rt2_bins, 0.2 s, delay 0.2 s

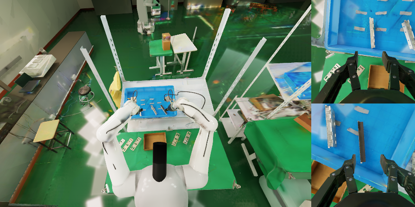R 610 -146 377, 53 13 -84, 35 -93 8, 52. L 569 149 447, 53 4 -85, 7 -100 0, 51. Camera -98 9 1373, 62 -3 -78, -9 -99 -3

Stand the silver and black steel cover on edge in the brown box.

0 128 129 127 127 128 129 120 128 128 128 128 128 128 118
